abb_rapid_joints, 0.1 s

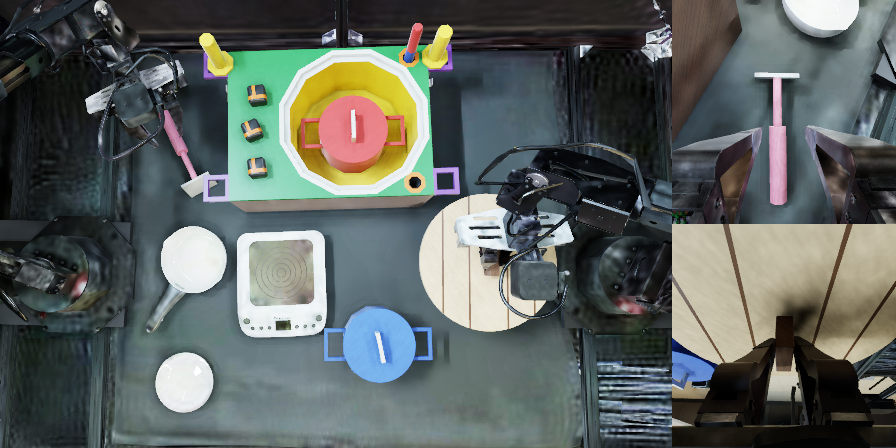R joints -28 -13 39 27 78 -127, 22 -231 132, -48 2 -88, 1 -100 -3, 14. L joints 70 12 21 -21 86 136, 232 298 86, -55 -18 -82, -45 89 11, 35. Camera -1 0 851, 11 1 -99, 0 -100 -1
T_ROB_R: MoveAbsJ [-28.0,-12.5,38.6,26.7,77.6,-127.4], vmax, fine, tool0;
T_ROB_R: g_MoveTo 13.7;
T_ROB_L: MoveAbsJ [69.9,12.2,20.9,-21.5,85.6,136.3], vmax, fine, tool0;
T_ROB_L: g_MoveTo 35.0;

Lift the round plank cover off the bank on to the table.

T_ROB_R: MoveAbsJ [-28.1,-7.1,43.3,28.1,70.2,-131.3], vmax, fine, tool0;
T_ROB_R: g_MoveTo 0.0;
T_ROB_L: g_MoveTo 36.7;
